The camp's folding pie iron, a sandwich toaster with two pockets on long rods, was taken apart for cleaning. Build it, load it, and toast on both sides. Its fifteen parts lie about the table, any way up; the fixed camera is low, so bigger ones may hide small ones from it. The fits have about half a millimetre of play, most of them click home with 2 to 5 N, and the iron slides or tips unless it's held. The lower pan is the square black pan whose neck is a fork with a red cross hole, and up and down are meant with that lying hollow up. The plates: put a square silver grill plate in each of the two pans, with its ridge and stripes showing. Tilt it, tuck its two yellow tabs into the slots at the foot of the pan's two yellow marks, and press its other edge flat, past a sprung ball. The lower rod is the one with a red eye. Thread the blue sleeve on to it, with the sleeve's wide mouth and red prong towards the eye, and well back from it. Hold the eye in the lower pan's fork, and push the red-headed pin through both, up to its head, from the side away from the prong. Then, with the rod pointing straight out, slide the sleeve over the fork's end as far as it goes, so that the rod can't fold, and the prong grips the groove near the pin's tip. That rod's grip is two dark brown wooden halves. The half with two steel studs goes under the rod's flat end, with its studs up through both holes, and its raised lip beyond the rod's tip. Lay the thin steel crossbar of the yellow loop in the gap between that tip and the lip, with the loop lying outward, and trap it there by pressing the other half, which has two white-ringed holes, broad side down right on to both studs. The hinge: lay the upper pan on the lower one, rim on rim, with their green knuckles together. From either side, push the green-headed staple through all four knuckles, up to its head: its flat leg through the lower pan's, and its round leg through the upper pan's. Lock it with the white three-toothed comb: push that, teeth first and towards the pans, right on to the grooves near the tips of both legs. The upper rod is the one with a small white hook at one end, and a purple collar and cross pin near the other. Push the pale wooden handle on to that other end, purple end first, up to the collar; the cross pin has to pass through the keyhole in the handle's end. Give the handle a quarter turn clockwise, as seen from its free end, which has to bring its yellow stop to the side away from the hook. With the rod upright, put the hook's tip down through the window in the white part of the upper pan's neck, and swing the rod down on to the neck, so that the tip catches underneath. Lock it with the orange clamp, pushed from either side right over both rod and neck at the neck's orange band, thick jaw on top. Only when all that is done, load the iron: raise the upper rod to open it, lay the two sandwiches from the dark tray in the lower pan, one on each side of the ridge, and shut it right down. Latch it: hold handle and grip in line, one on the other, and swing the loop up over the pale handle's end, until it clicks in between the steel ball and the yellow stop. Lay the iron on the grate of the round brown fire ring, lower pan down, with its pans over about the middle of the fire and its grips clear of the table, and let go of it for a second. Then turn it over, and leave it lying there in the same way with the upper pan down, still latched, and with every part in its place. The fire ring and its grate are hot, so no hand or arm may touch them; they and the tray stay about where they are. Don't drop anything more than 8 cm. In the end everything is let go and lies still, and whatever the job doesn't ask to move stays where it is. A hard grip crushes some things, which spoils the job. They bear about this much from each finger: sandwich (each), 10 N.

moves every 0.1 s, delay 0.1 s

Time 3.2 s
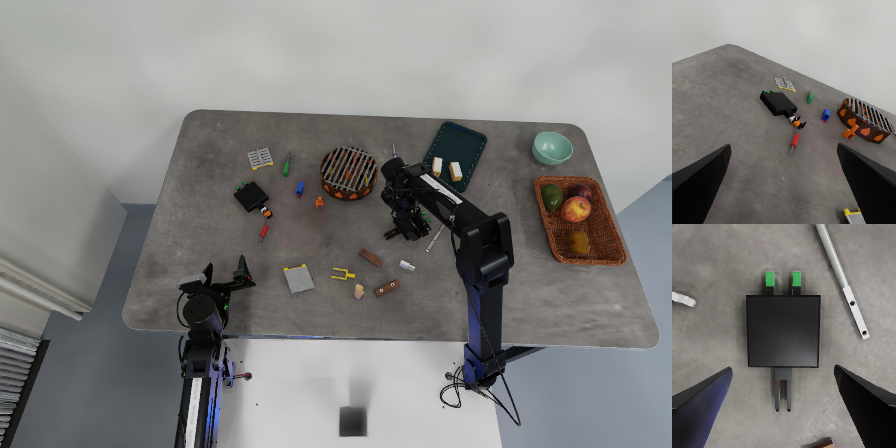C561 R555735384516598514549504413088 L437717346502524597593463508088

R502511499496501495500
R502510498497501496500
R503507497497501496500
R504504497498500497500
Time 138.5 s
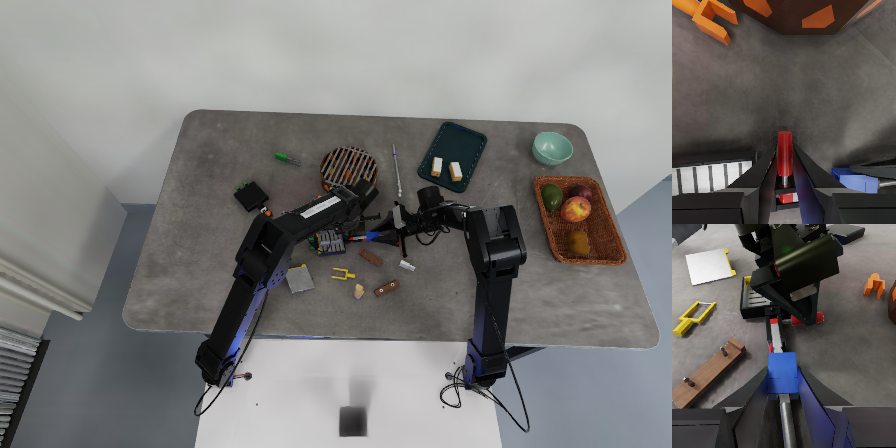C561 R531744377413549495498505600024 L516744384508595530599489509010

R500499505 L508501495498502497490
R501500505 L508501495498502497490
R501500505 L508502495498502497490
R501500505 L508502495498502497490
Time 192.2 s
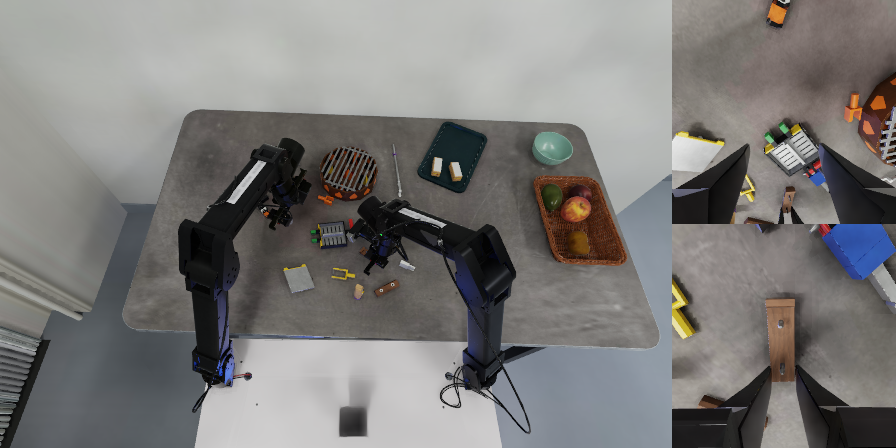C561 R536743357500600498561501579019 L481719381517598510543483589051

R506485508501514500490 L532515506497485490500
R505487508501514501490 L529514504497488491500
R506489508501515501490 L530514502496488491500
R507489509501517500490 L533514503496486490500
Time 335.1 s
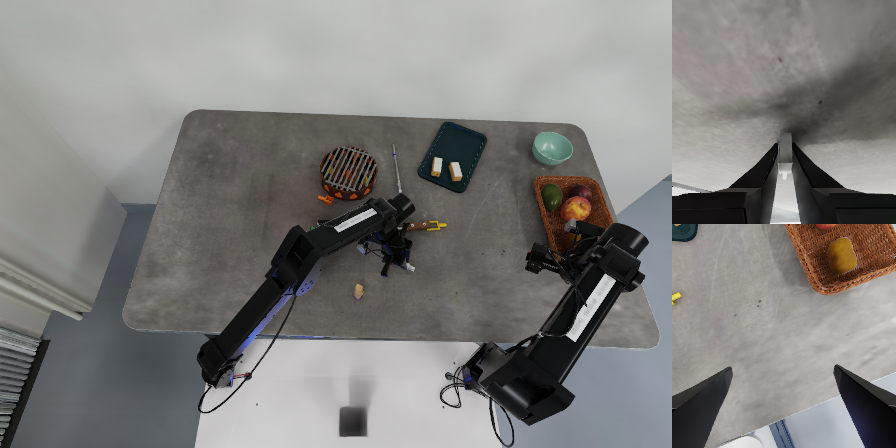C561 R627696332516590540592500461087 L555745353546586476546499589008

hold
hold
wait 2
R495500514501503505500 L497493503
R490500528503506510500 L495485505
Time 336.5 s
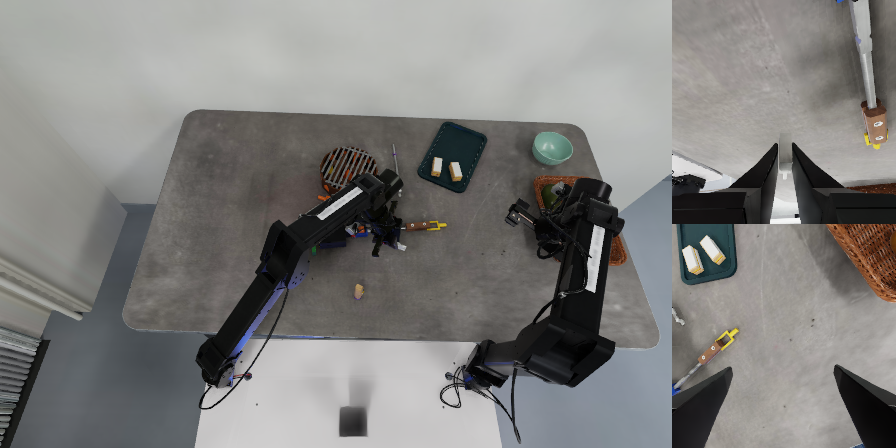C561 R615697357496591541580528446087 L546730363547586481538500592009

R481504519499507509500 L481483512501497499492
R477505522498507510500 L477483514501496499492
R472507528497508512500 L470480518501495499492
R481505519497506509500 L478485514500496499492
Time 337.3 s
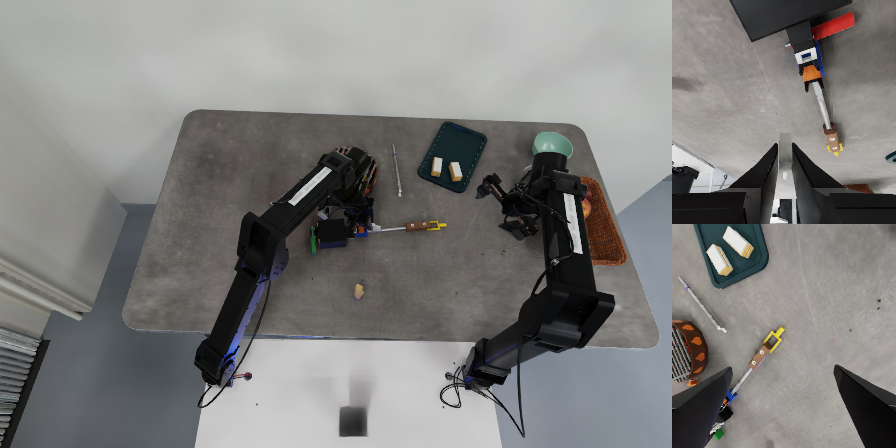C561 R598701374481591538563541434087 L527722373548587486526501597009

R478507513496506507500 L476495511501496499492
R472508515495506508500 L473497510501496499492
R466511518493507509500 L465496514501494499492
R477508512495506507500 L475495512502496498492
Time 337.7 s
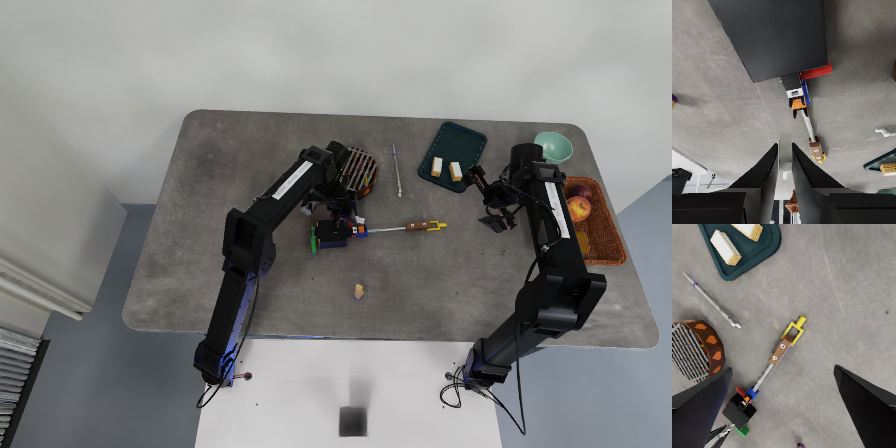C561 R588704380475590535555543428087 L516721378549587489519502598009

R477508509495506506500 L476498508502496498492
R471509510494506507500 L473502506501496498492
R464512513492506508500 L465502510502494499492
R475510508494505506500 L474500510502495499492
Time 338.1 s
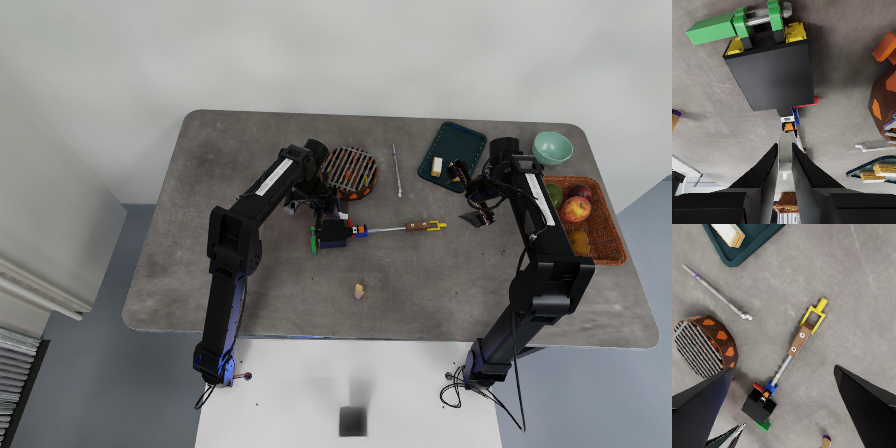C561 R578706384469590531547543423088 L505722381550586493512502599009

R475509506494506505500 L478505507502496499492
R470511506493506505500 L475512505502496499492
R464514507491507506500 L468516506502494499492
R475511504493505505500 L477508506503496499492
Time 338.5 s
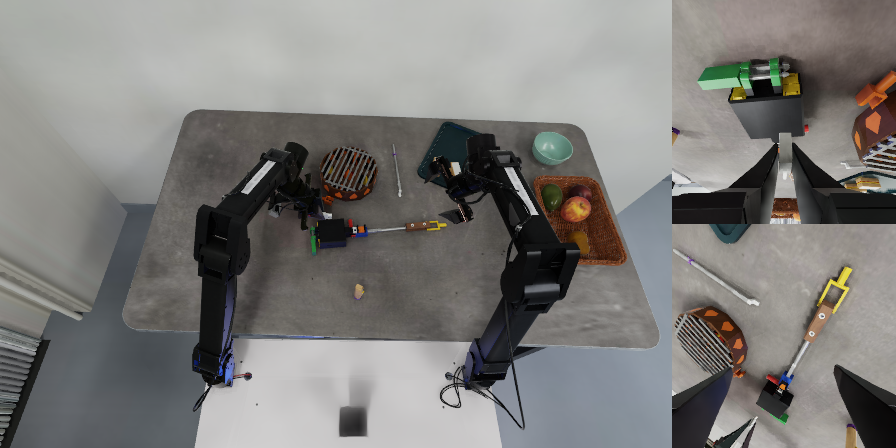C561 R567710387464589527539541417088 L495727382550587496504502600009

R476510503493505505500 L483510504503497499492
R470512503492506505500 L482517502502497499492
R464515503491507505500 L476523502502495499492
R473511500493505503500 L483514504503497499492
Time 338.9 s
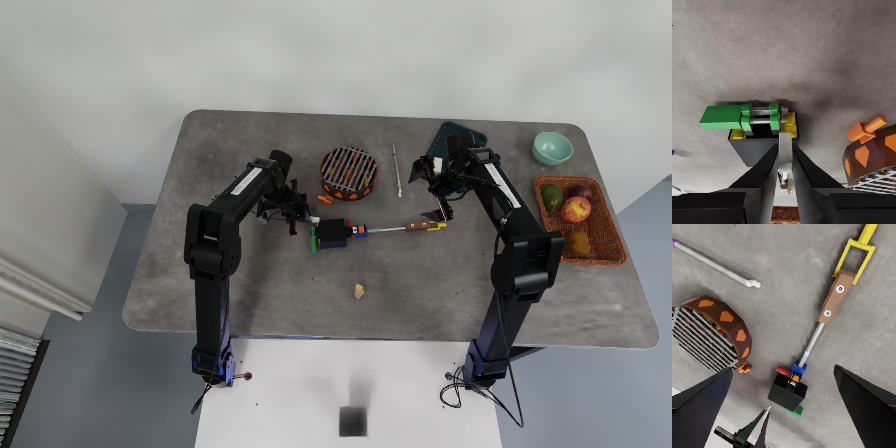C561 R556713389460589522532536413088 L486734383550587499498502600009

R475510499493505503500 L491512503503498499492
R470513499491505504500 L495516501503499499492
R464516498490506504500 L492523500502498499492
R473513497492504503500 L493518500
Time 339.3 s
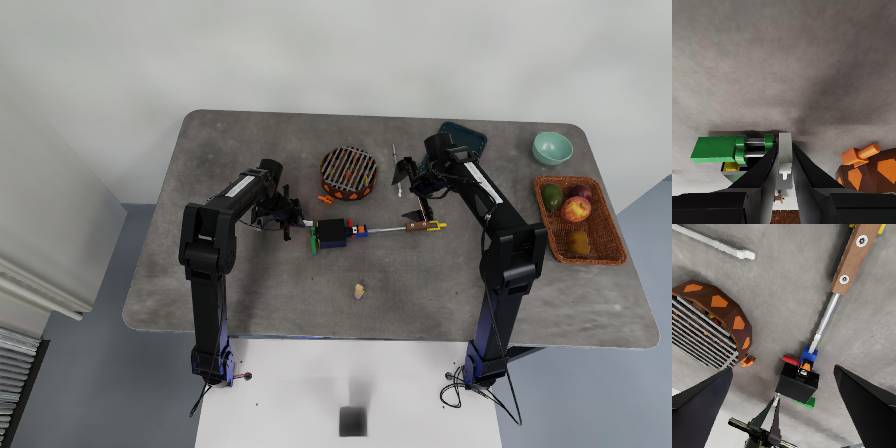C561 R545717390457588517526531408088 L482740383551586503494500600009

R475512496492505502500 L497507501
R471514495491505502500 L500500502
R466517493490506502500
R474513493492504502500
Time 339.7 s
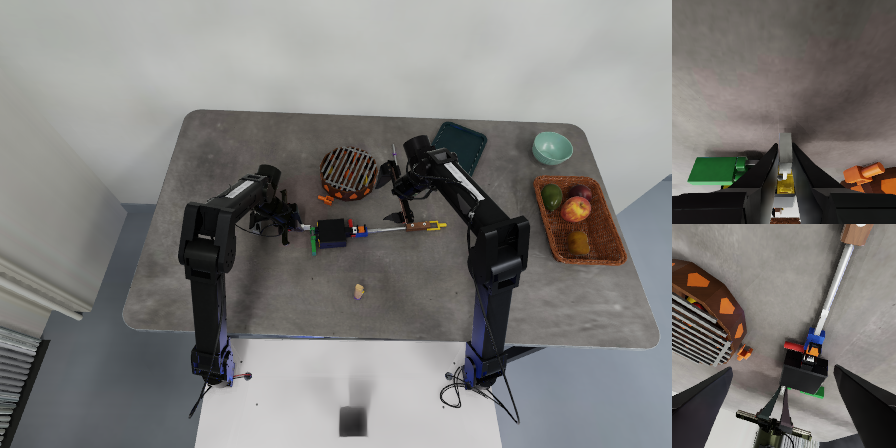C561 R532721388454588511520523405088 L481744383550586504493500600009

R476513493492505502500
R472515491491506502500
R467518490489506501500
R474514490492504500500
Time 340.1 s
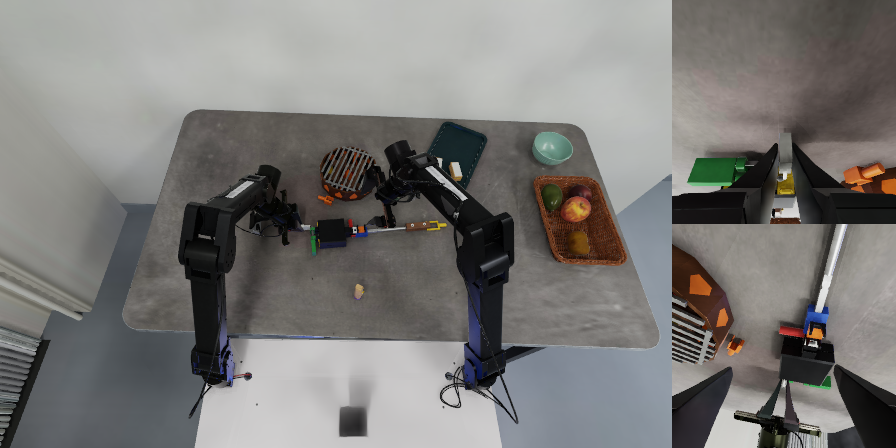C561 R523724387451587507515516403088 L481744383550586504493499600009

R477515490492504500500
R476517490492505500500
R477520490491505500500
R479516489492503500500
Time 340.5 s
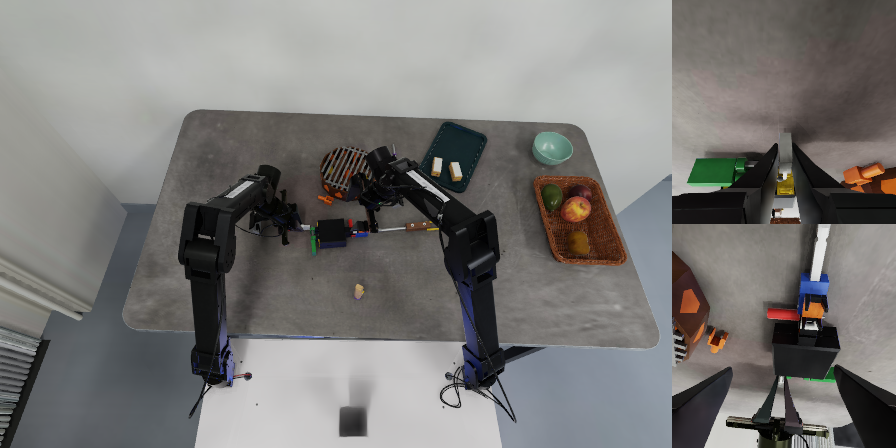C561 R513729384451587503511509401088 L481744383550586504494499600009

R485514492494503500500
R489514494495503499500
R490514494496502499500
R492514494496501499500
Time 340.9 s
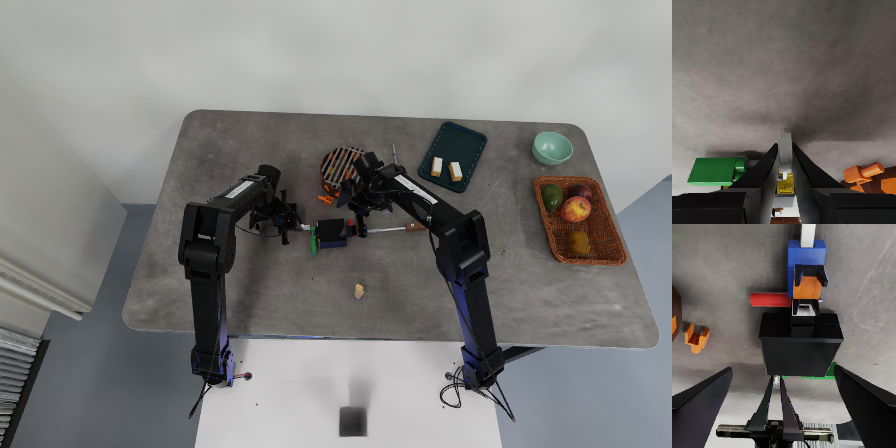C561 R507732382450586500509505400088 L481744383551586504494499600009

R494512495496501499500
R496511495496502499500
R495511494496502499500
R494511494497501499500
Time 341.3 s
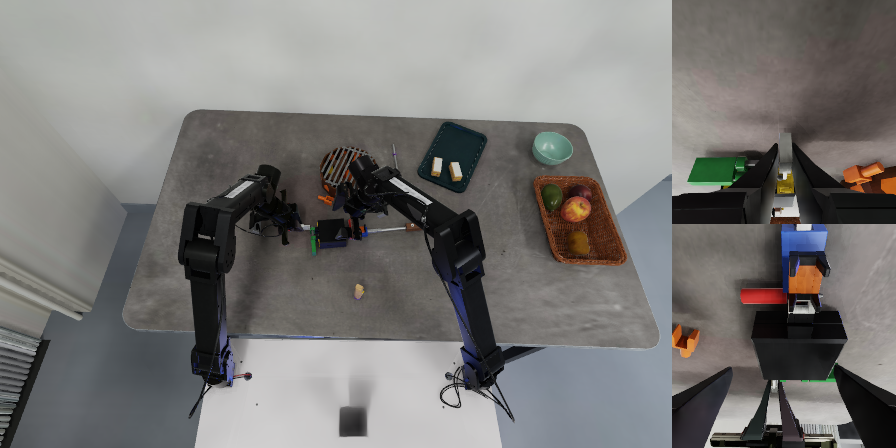C561 R504734381449586499508503400088 L481744383551586504494499600009

R496511494497501498500
R499510495497501498500
R501508496497501498500
R502508496497501498500
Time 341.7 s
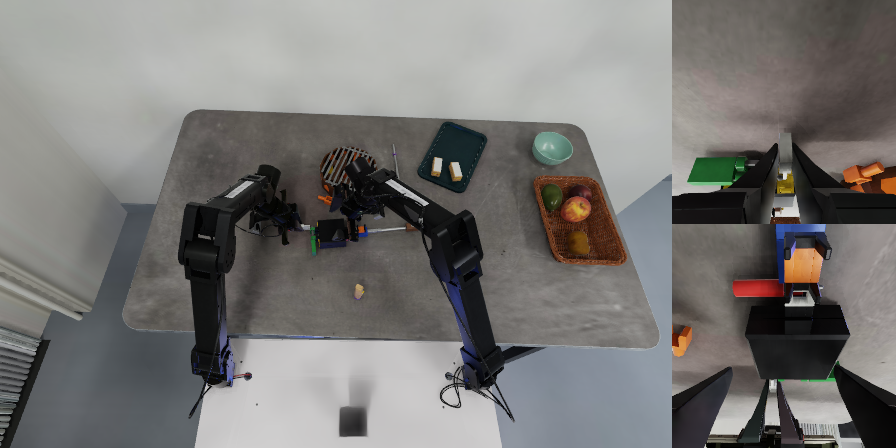C561 R502735380449586499508503400088 L481744383551586504494499600009

R502508496497501498500
R502507496497501498500
R502506497
R502504497
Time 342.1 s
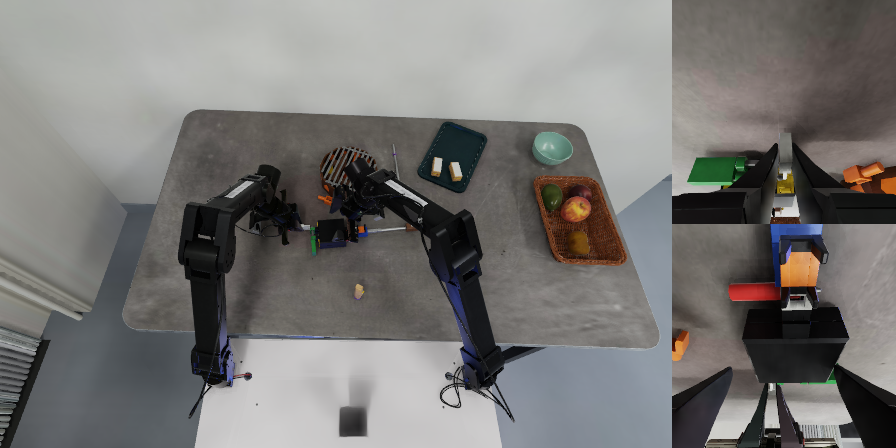C561 R502736380449586498507501400088 L481744383551586504494499600009

R501503498
R501503498
R501502499
R501502499
R501502499
R501502499
R501502499
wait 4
R497507497500499499500
R494512496500498499500
R494512496
R493514495500497498500
R492517494500497497500
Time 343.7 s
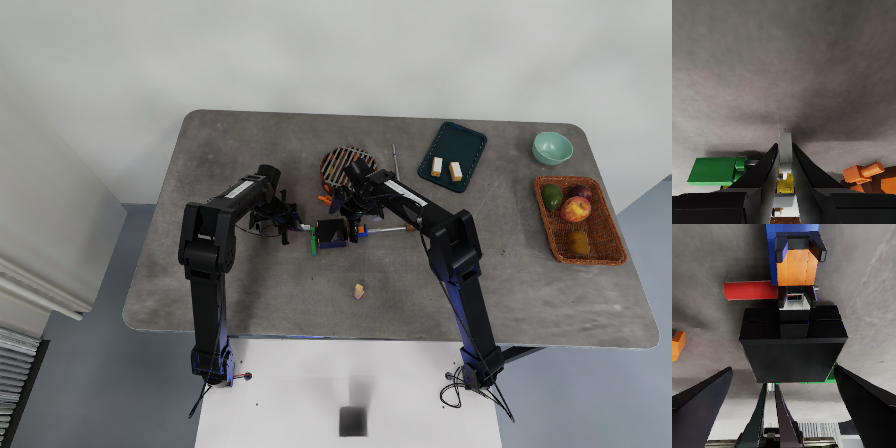C561 R502736380448586496507500400088 L481744383551586504494499600009

R491518494500497497500
R491520493501497497500
R492520493501497496500
R492522494502497496500
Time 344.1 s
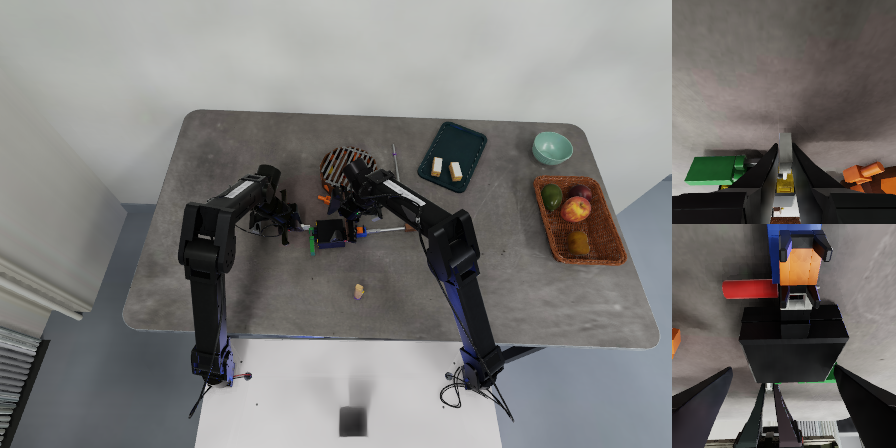C561 R501736379448585496508499400088 L481744383551586504494499600009

R491524494501498496500
R492523495502498496500
R493523495502498496460
R495523496502498495460
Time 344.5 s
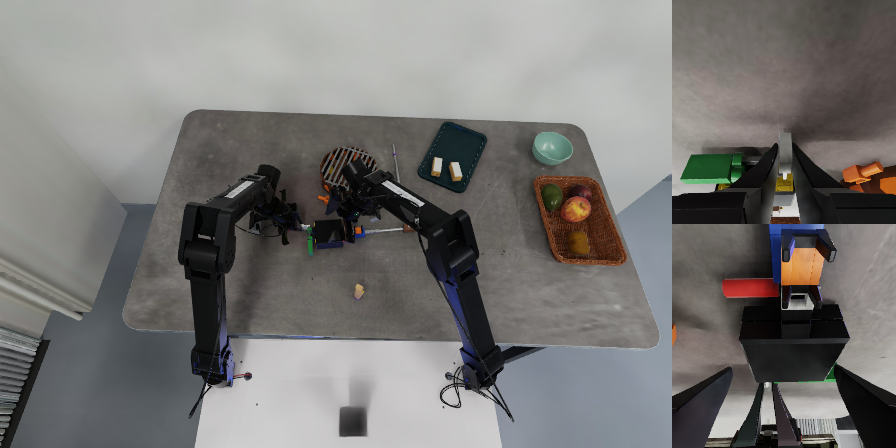C561 R499736378446584494509499400082 L481744383551586504493499600009

R496522500504499494460
R499526498503498492460
R501523497502499492460
R500500500500500500469
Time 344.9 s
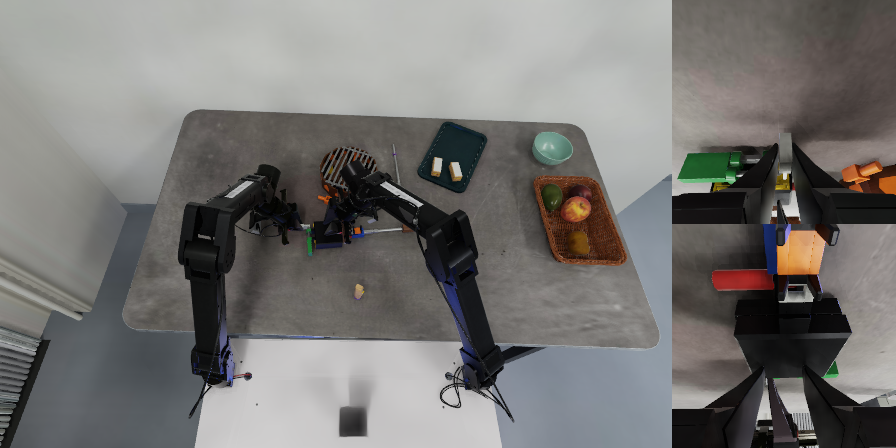C561 R497736378444582493510499400024 L481744383551586505493499600009

R500500500500500500486
R502504502
R502504504
R502504504
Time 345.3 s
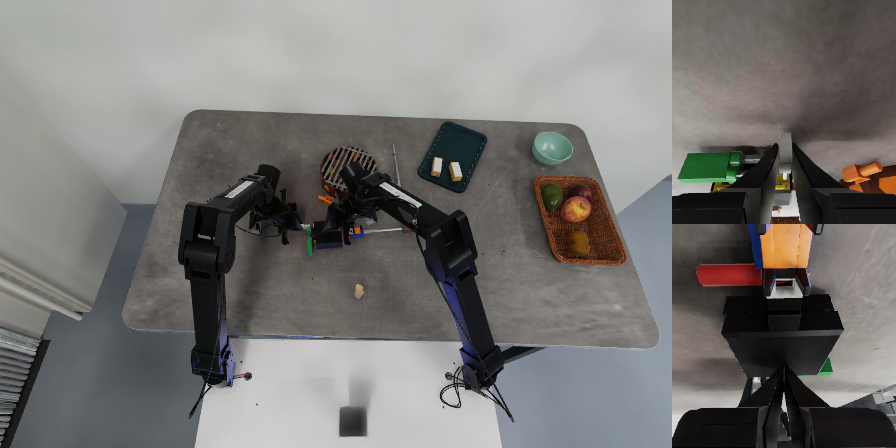C561 R497736376443582491511497401000 L481744383551586505493499600009

R502499504501501499540 L495500500
R502495504501501499540 L491500499
R506496502502501496540 L487500499
R508497506504501495540 L488500499
R509498510506502495540 L492500500
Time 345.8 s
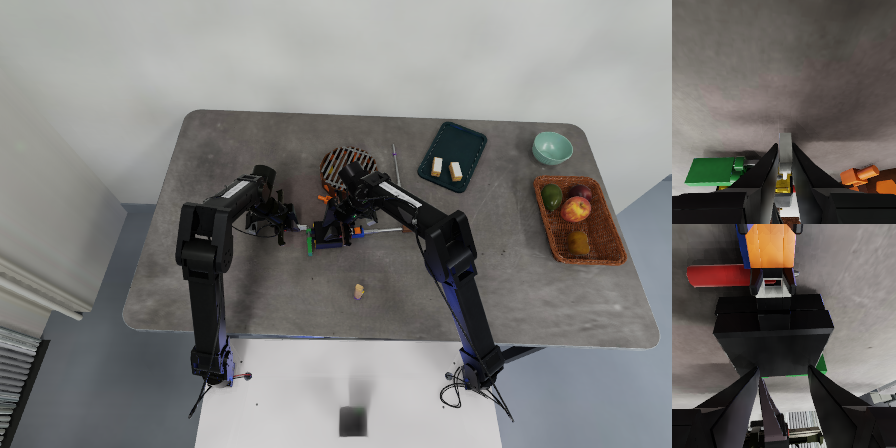C561 R497736375445583489511494401048 L478744383551586504493499600009

R510499511506502494533 L496500497500499500492
R511499510507502494517 L499499496
R509498509506502495506 L500499497499498500492
R502492507504501500500 L500499497
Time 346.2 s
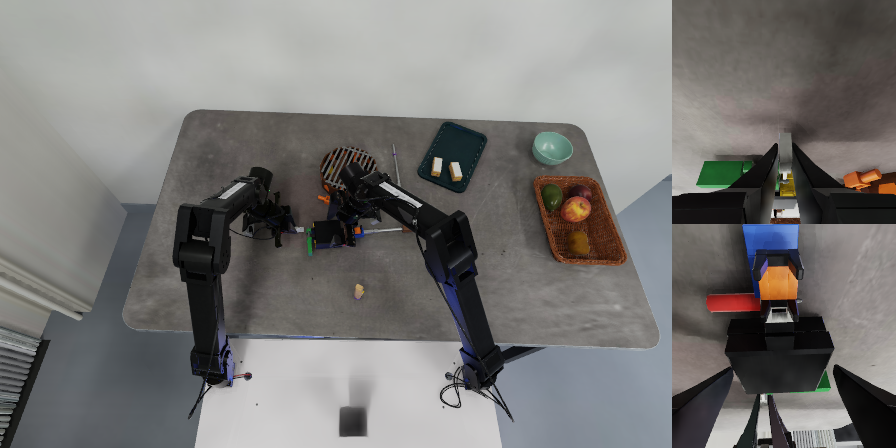C561 R501739376453588494509497400087 L476744381551586504493500600009

R497487506504500503500 L501499495
R496487506503500503500 L501499497
R496487506503500503500
R496488506503500503500
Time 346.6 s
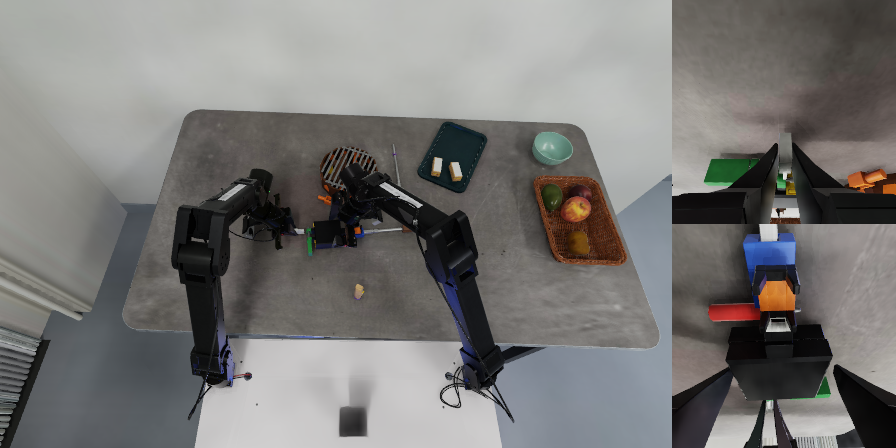C561 R502739377454589494508498400087 L477744379551586503493501600009

R497491504502500503500
R498493503
R499496502
R499498501
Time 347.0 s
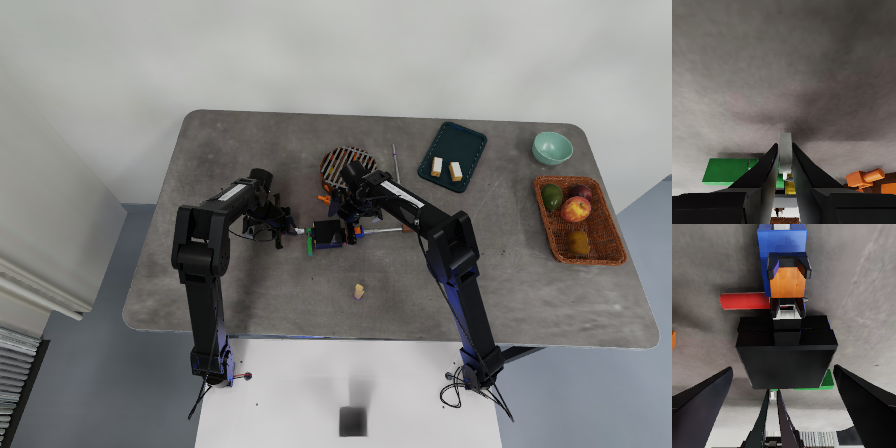C561 R501736378453588496508500400087 L477744380551586504492500600009

hold
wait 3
R499501500
R498501500500499501500
R497501500
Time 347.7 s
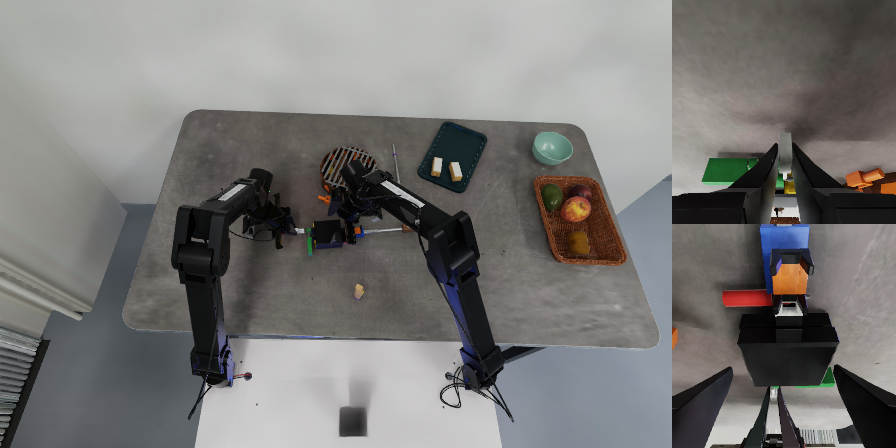C561 R501736378452588497508501400087 L477744380551586504492500600009

R496502500
R494509500
R492514499
R492515498
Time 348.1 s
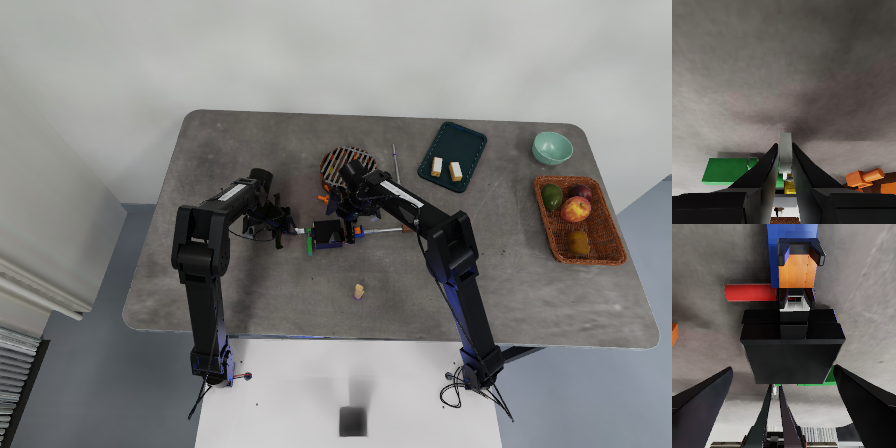C561 R499736378450587496509501400087 L477744380551586504492500600009

R494514500
R496513500
R497512500
R497510500
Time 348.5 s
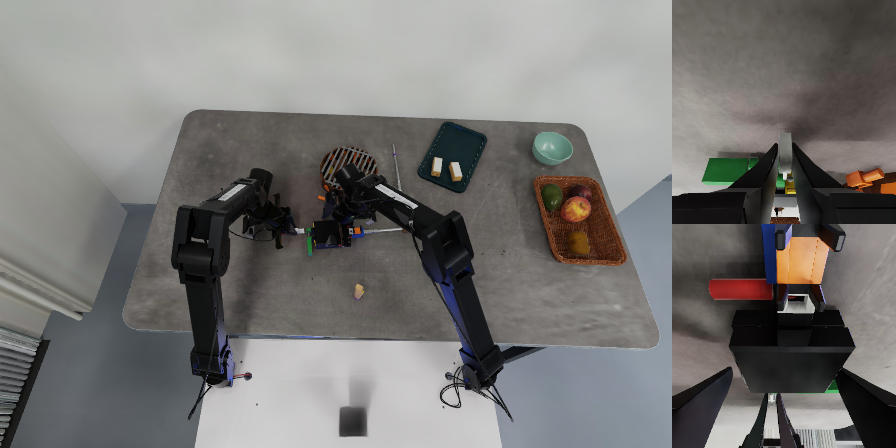C561 R497740378450586496510501401087 L477744380551586504492500600009

R497510500
R497511499
R498509499
R499507500500501499460
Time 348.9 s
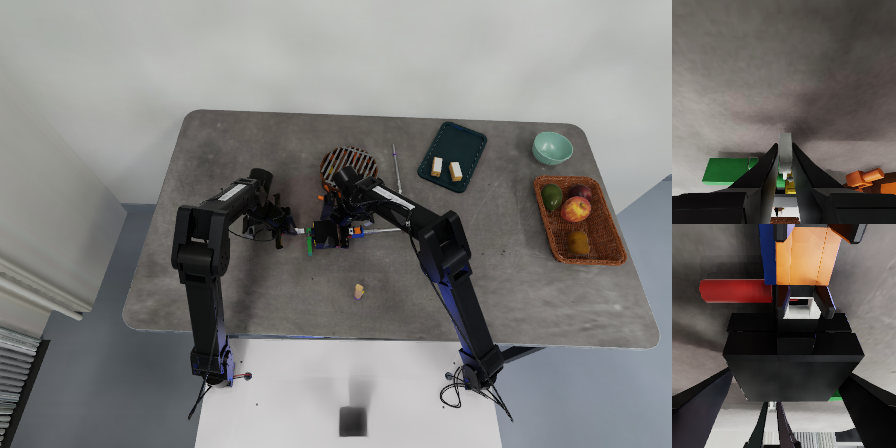C561 R496742378450587496510501401087 L477744380551586504492500600009

R500506500500501499460
R501505502501501499460
R501505502501501499460
R501505502501501499460
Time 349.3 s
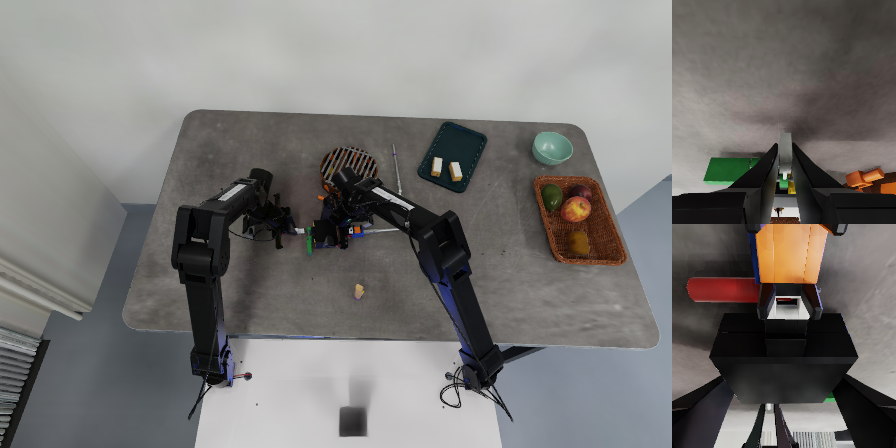C561 R495742377450586495510500401076 L477744380551586504492500600009

R501505502
R501504502
R501504502
R501504502
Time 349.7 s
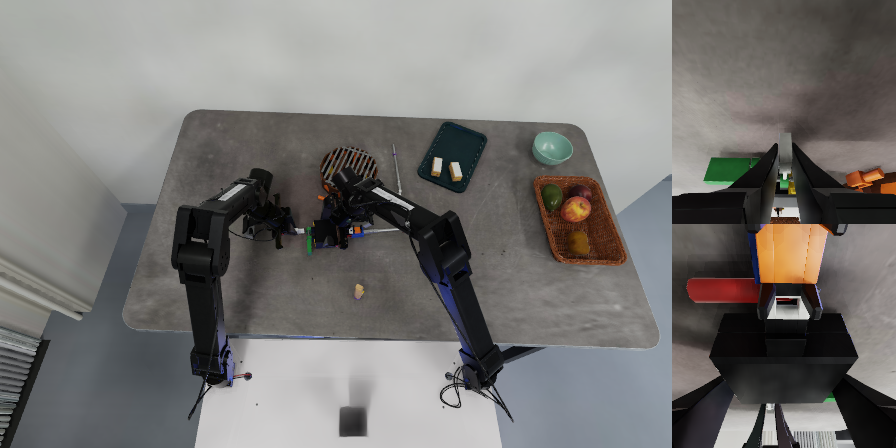C561 R495742377449586495510500400076 L477744380551586504492500600009

R501504502
R501504502
R501504502
R501504502
R501504502
R501504502
R501504502
R501504502
R501504502
R501504502 L501500502
R501504502 L502500505500502499492
R501504502 L502500505
R501504502 L502502501
R501504502 L503502498
R501504502 L503502499
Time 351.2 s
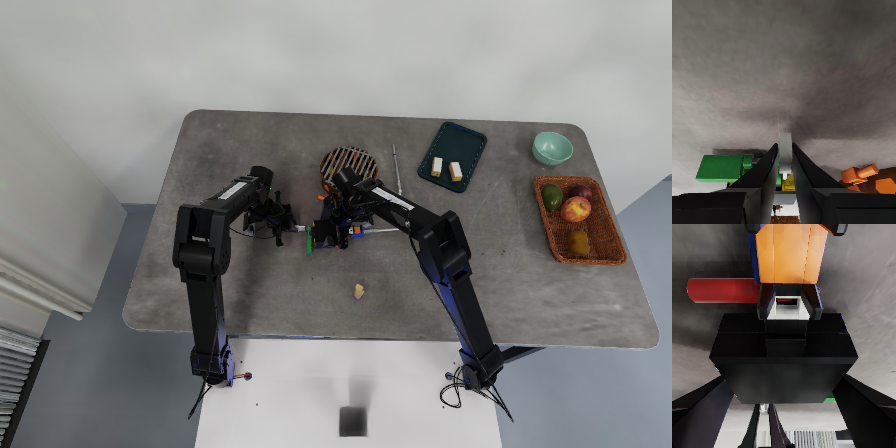C561 R495742377449586496509500400076 L477743381551586504493499600009

R501504502 L503502499
R501504502 L502502499
R501504502 L501502500
R501504502 L501502500
R501504502 L501502499
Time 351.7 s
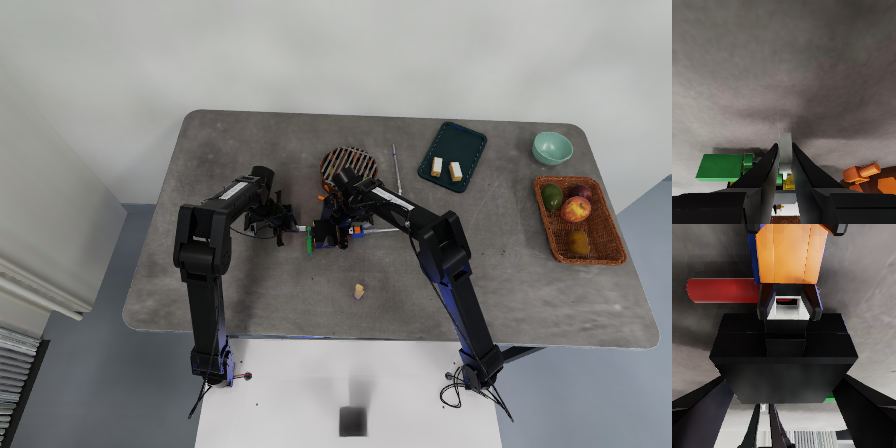C561 R495742377449586496509500400076 L478743381551586504493499600009

R501504502
R501504502
R501504502
R501504502
R501504502
R501504502
R501504502
R501504502 L500501500
R501504502 L500501499
R501504502
R501504502
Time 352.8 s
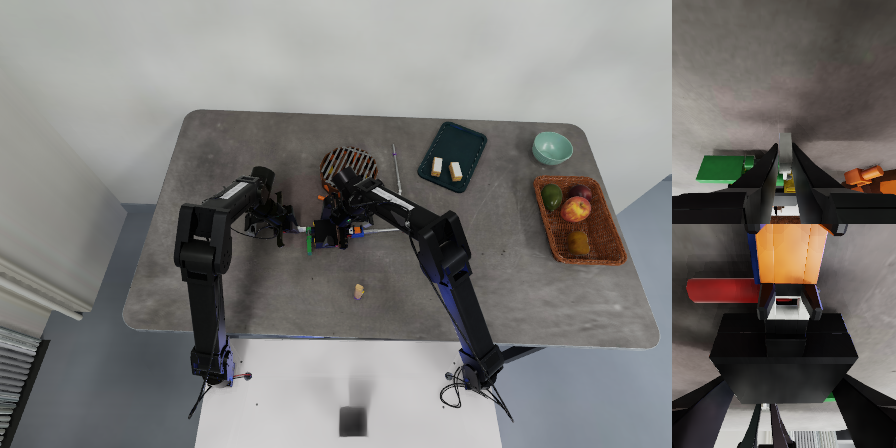C561 R495742377449586496509500400076 L478744381551586503493500600009

R501504502
R501504502
R501504502
R501504502
R501504502
R501504502
R501504502
R501504502
R501504502
R501504502
R501504502
R501504502 L500499501
R501504502
R501504502
R501504502
R501504502
R501504502
R501504502
R501504502
R501504502
R501504502
R501504502
R501504502
R501504502
R501504502
R501504502
R501504502 L501500500
R501504502 L502500500
R501504502 L504500500
R501504502 L504500500
R501504502 L504500500
R501504502 L505500500
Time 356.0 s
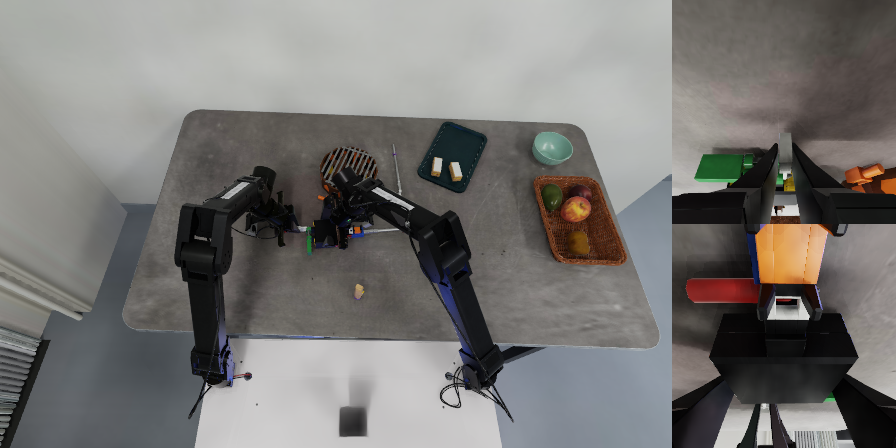C561 R495742377449586496509500400076 L479744381551586504494500600009

R501504502 L507500500
R501504502 L507501500
R501504502 L508501499
R501504502 L509501499
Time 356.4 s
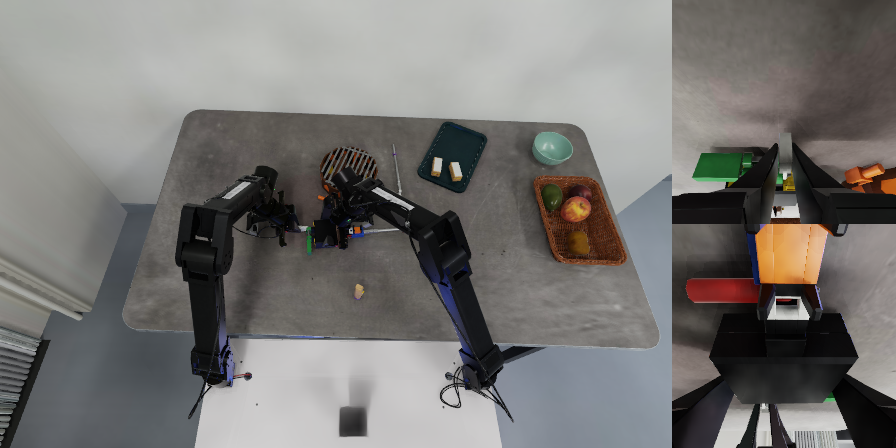C561 R495742377449586496509500400076 L479743381550587504493500600009

R501504502 L510500499
R501504502 L512500499
R501504502 L513500499
R501504502 L514500499500501497492
